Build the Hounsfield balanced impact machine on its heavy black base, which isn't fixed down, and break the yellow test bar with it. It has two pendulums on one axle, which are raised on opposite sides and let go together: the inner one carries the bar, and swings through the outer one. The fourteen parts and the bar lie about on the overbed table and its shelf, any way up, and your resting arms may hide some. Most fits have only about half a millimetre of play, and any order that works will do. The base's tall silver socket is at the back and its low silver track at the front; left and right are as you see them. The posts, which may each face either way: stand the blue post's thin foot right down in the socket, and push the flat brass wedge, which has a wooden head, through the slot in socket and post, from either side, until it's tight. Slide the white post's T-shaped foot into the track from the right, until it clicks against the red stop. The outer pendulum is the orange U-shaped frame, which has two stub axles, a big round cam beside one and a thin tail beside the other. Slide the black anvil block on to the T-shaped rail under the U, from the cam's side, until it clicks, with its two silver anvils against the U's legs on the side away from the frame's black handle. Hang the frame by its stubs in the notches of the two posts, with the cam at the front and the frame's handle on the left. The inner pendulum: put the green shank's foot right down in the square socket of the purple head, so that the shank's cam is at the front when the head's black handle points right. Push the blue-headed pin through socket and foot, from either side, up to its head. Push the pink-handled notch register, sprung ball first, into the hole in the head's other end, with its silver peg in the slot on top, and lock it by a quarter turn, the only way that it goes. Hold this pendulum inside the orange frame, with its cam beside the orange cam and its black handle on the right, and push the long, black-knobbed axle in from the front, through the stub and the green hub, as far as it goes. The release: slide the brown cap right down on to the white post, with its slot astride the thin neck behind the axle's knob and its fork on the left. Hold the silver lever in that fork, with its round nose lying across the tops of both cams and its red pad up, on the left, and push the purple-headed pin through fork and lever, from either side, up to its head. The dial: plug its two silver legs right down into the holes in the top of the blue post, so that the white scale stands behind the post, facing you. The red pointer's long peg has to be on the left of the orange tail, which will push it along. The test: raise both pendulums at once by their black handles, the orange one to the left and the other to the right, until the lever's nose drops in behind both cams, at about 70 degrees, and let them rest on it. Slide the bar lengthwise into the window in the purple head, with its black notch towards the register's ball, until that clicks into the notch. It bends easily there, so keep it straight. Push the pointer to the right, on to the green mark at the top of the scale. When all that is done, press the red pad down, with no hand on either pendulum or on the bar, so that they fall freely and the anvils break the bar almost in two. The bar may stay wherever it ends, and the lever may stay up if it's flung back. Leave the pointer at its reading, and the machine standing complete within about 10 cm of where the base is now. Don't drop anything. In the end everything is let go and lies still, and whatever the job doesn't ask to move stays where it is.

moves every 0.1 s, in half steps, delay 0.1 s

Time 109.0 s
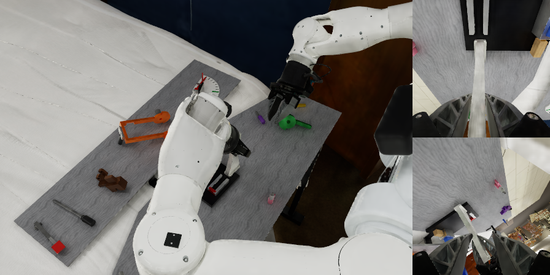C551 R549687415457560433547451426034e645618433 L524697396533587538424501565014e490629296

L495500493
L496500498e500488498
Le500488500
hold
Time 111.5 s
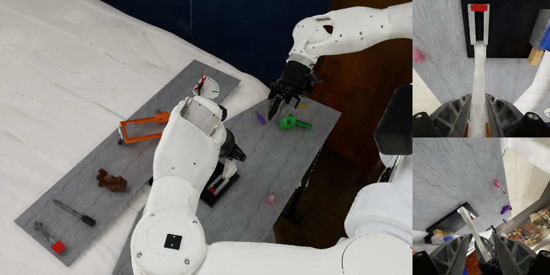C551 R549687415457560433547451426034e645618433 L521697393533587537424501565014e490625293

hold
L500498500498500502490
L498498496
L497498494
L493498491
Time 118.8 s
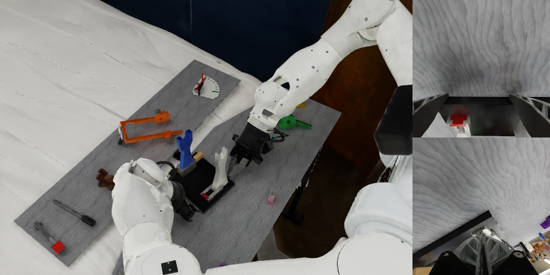C551 R517718388451572451536465414000e605619438 L490725370533588533429500570080e490632283

R497502494 L511498509
R498502496 L513498511
R498500496 L514498516
R498500496 L518496518
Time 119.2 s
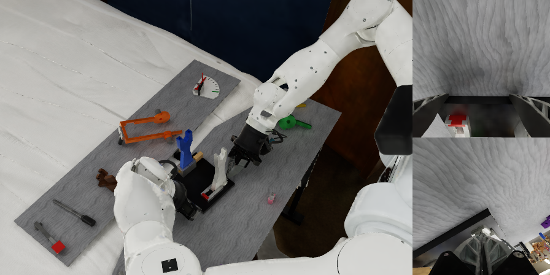C551 R517718387451572451536465413000e604619437 L491725371532589533428501569080e490632283

L522496520
R498500496 L524494521
L524492519
L524492519
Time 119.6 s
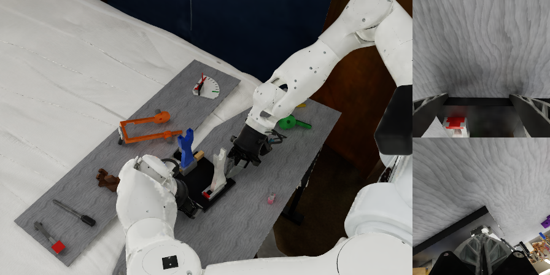C551 R516718387451572451536465414000e604619437 L491725372531589532428500569080e490632285

R500500498 L526492519
R498500498 L526492519
R498500496 L526492519
L524492517
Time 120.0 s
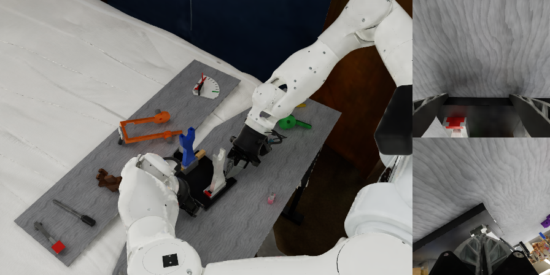C551 R516718387451572451536465413000e604619437 L492725373531589532428500569080e490632285

L523492514
L521494512
L519494510
L519494510
L519494510
L519494510
L519494510
L519494510
L519494510
L519494510
L519494510
L519494510
R496500498 L515492510
R492500495 L511492507
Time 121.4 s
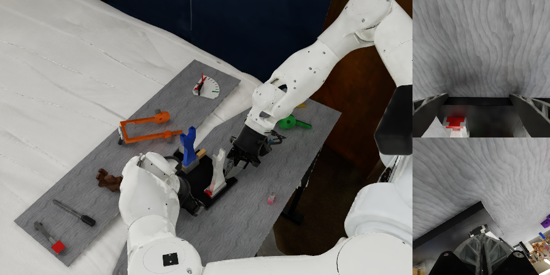C551 R516718386451572450536465414000e603619437 L493725374531589533428500569080e490633286

R492500495 L511492507
R492500497 L509494507
R494500497 L509494507
R494500499 L509494507
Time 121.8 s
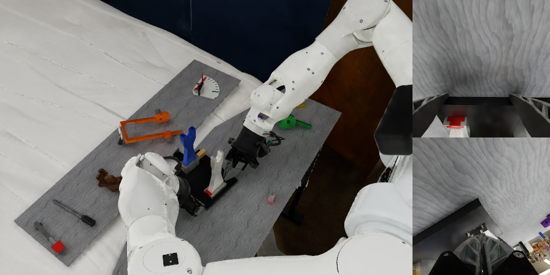C551 R515718385452572451536465414000e602620437 L493725373532589533428500570080e490633286

R494500497 L509494507
R494498497 L509494507
R494496497 L509494507
R496496496 L509494507
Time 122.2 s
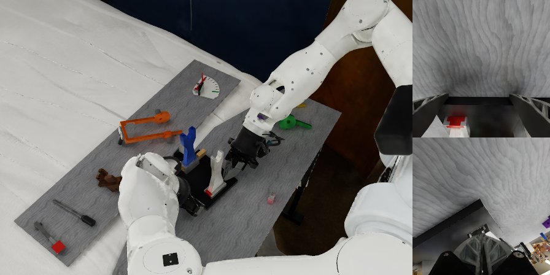C551 R515719385452573451536465413000e602619437 L493725373532589533428500570080e490632285

R496496496 L509494507
R496496498 L509494507
R496496496 L509494507
R496496496 L509494507
R496496498 L509494507
R496496498 L509494507
R496496496 L509494507
R496496496 L509494507
R496496498 L509494507
R511486511 L499474494
R525474527 L488452483
R528464563506498503500 L478440476503490492500
R521456585510498503500 L477442469502476484500
R507450605514498503500 L487450467503462474500
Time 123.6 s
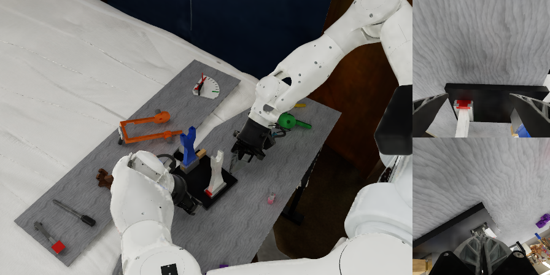C551 R520713394453573451539467414000e609615438 L491715369537586536424505565080e490630278

R498446614518496504500 L495452469505454468500
R473448610523494506514 L497458468506452464500
R452450600527494507506 L498460466506450462500
R425456581530494505522 L496464463506448460500
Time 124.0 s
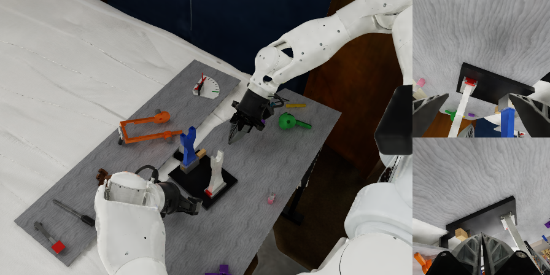C551 R517704414453579460543480412008e611610437 L491705363542573553410525536080e493630263

R407460567531496507518 L494468463506450460500
R394468549531498507527 L490472461506452460500
R391474539532500505516 L488474461506452458500
R388486513528502505508 L486480458506450458500
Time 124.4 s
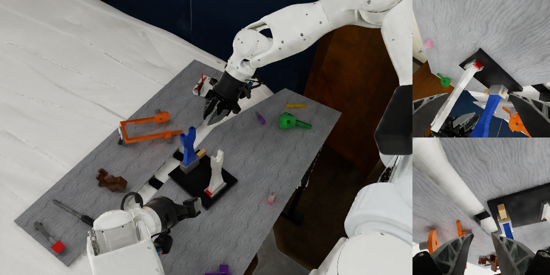C551 R499697425450583475544499410035e600606434 L490699358540559570413548509080e499632250

R386494492523504506500 L484482458506450458500
R389508466520504504500 L482488456506452456500
R390514453518506504500e401514448 L478492456506454456500
R409516448512504503500 L477500453505454456495
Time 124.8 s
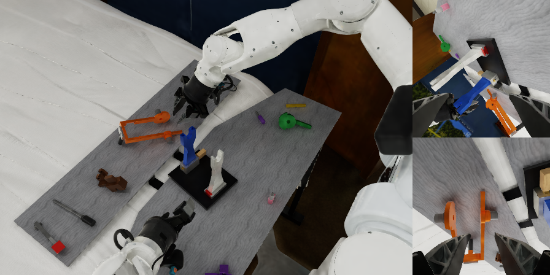C551 R474697422446584492539517409039e581607426 L485694349526542587437576483080e509632237

R428516456510502501500 L475502453505454456495
R464510478506502501500 L475506451505454456494
R489504491 L473510449505454456500
R500500504 L473514449505454456500
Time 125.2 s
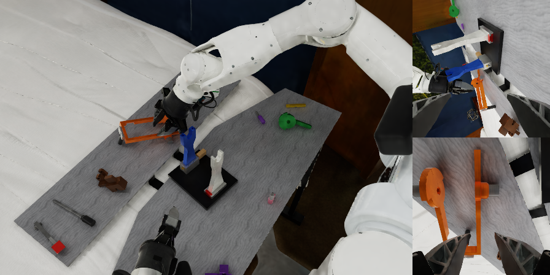C551 R465699416445584496538521410039e572610420 L479694340507532595473592471073e516631229

R499498506 L473516449505452456500
R499498506 L475520447505452456500
R500500504 L477524445505454456500
L477526445503454456500
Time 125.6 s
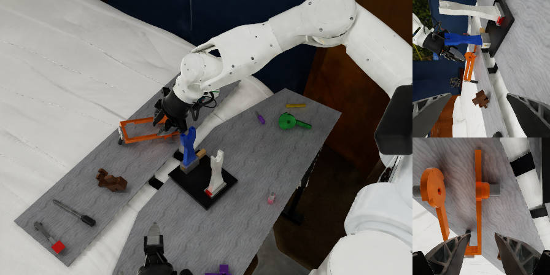C551 R465699416445584497538521410039e572610420 L472697330483529594514595473073e523628224

L479526448503454456500
L483526448505454456500e519474490
L485528448505454456500e517472492
L489530449502454458500
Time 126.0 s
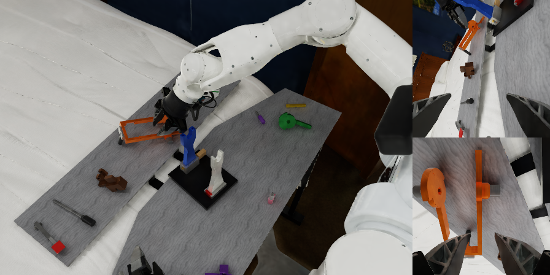C551 R465699417445584497538521410039e572610420 L467702319462536585551585487073e529625221

L489526451502452460500
L495526453502452458500
L499524456504452458500
L502520458504450462500
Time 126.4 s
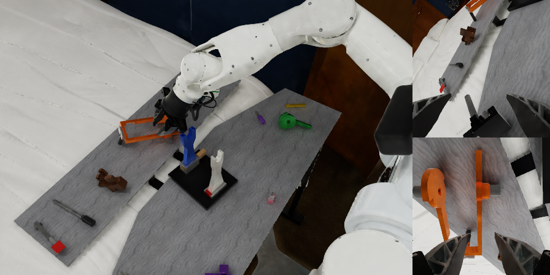C551 R465699417445584497538521410039e572610420 L465708309446549569575565512073e533622220

L502516462504450464500
L505512468506450464500
L505510470508448465500
L504506478507458473500
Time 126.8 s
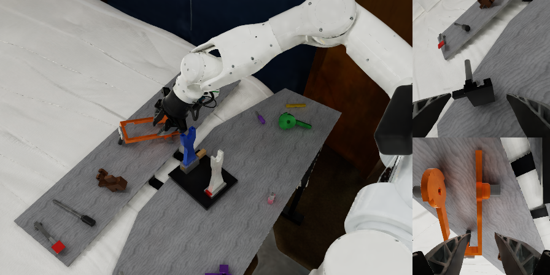C551 R465699417445584497538521410039e572610420 L466713301439563548579543544073e535621219

L504502482504468478500e498496502
L499498490501484488500e496494502
hold
hold
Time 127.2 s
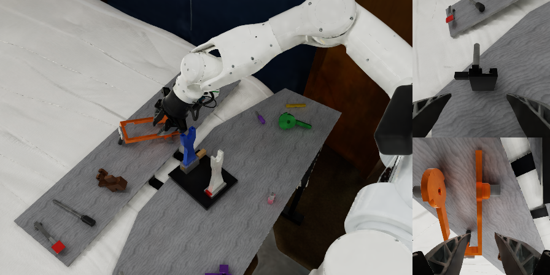C551 R465699417445584497538521410039e572610420 L466713299440569540576534556073e535620219

hold
hold
R490518501500500500488
R480536502500500500488
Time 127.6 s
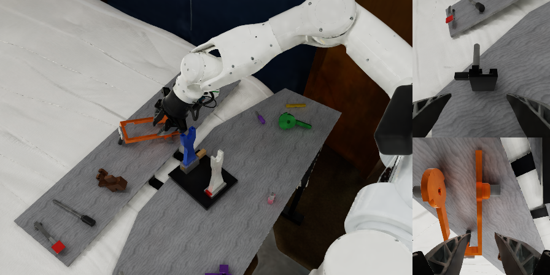C551 R464699418445583497537522410035e570611419 L466713299440569540576534556073e535620219

R475548493500500500486
R475550491500500500492
R479540492500498498495
R485530492
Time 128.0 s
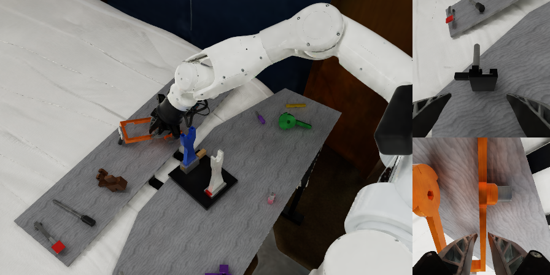C551 R459708418445584498537522410021e566617416 L466713299440569540576534556073e535620219

R491514493
R497506494
R498500496
R498500496
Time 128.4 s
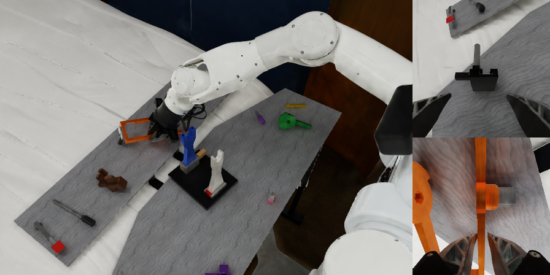C551 R458710417446584498537522410020e564620414 L466713299439569540576534556073e535620219

R498500496
R498500496
hold
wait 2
R500500498498500500480
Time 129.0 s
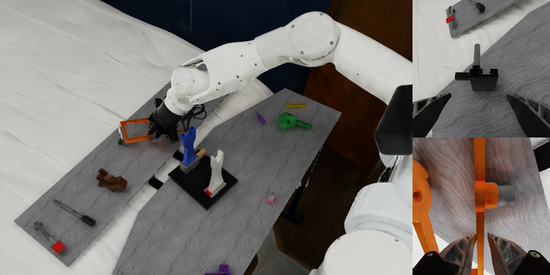C551 R458710417446584497538522410020e564620414 L466713299439569540576534556073e535620219

R500500500498500500480
R500500500500500502493
R500500500500502502493
R502500500500502500493
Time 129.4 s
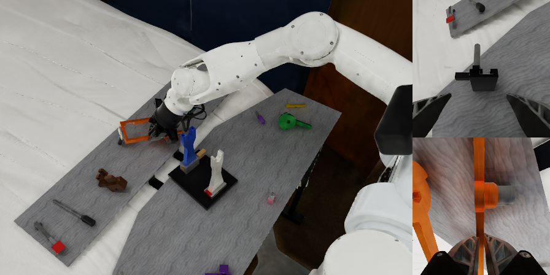C551 R458710417445583497537522410008e564620414 L466713299439569540576534556073e535620219

hold
hold
hold
hold
L491516511500500500485
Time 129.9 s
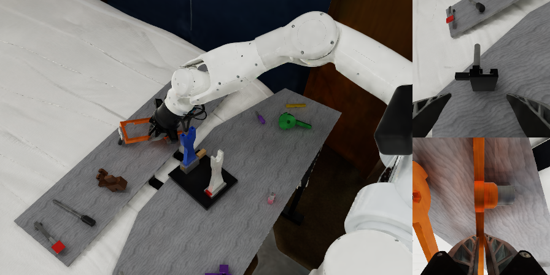C551 R458710417445584497537521410008e564620415 L466713299439569540576534556073e534621219

L482532520502500498485
L479542528502500498484
L473540523500500498492
L480532520
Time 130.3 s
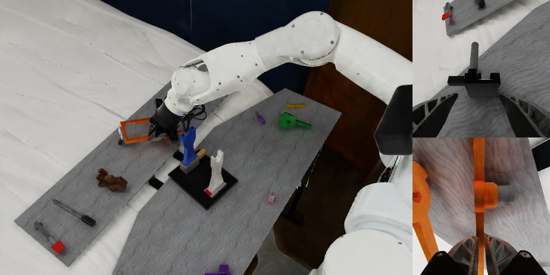C551 R458710417445584497537521410008e564620415 L461720303440569541576533556052e528625222

L484522514
L493512507
L500504504
hold
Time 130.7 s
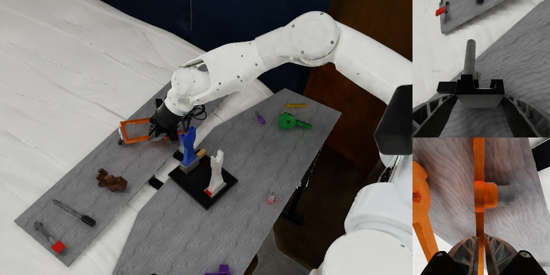C551 R458710417445584497537521410008e564620415 L459722304440569541576533556052e524627224

hold
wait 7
L500500500500500500460
L500500500500500500460
L500500500500500500460
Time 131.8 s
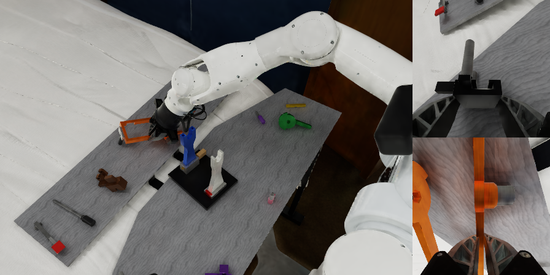C551 R458710417445584497537521410008e564620415 L459722305440569541576533556040e523627224

L500500500500500500460
L500500500500500500460
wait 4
R502480500 L500478502
R506460503 L500458504500502502490
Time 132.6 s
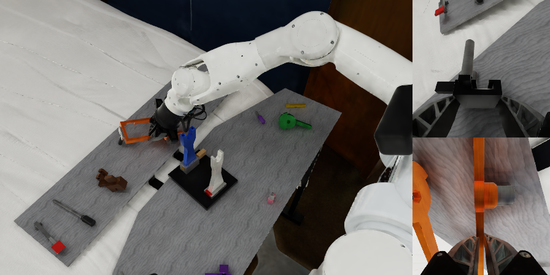C551 R459710417446584498537521410008e566618416 L460722305441570540577533555040e525627223

R529436511496498502493 L497424530502514516490
R552422517494496503493 L501406552503526526490
R576416522493496505493 L505394571507536531490
R589414517491496505493 L504392577506540535490
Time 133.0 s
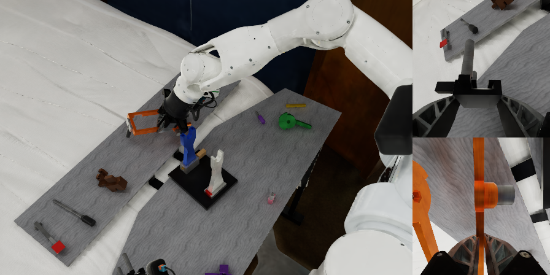C551 R470698419446584493539518410008e576609422 L461705314439560552579543543040e528625221

R595412500489496505493 L504392583506540539490
R594412486489494505493 L507394587508542539490
R591410471489494505493 L509404591508544539490
R590412465487494505493 L508414595508546541490
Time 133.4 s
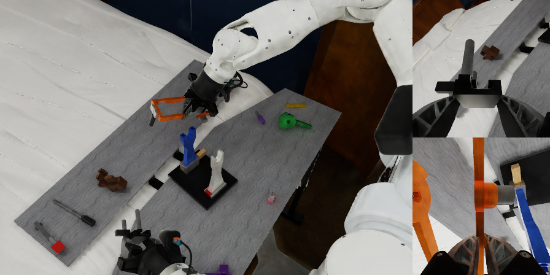C551 R490683416446583485542511410008e597598429 L463685332445541573575563521040e528625222

R578418444487494507493 L508424599510546543490
R565426432489494507493e583470496 L508432601510546543490
R546442426489494505493e553476493 L511438606508546543490
R527456434493494505493 L509436609507546545490
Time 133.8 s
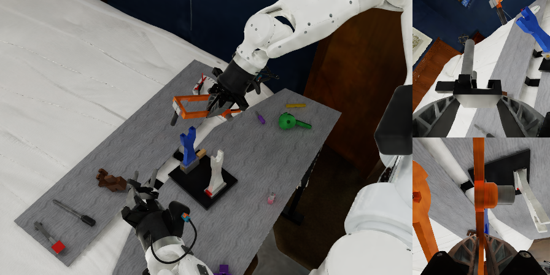C551 R504672405446581477545505411008e612593430 L466672351462524589559581504040e520628227

R510476461496496504493 L509434611505544545490
R499486486 L506434613505544545490
R496492500 L508434615505542545490
R496492498 L506436615501540544490e438542592
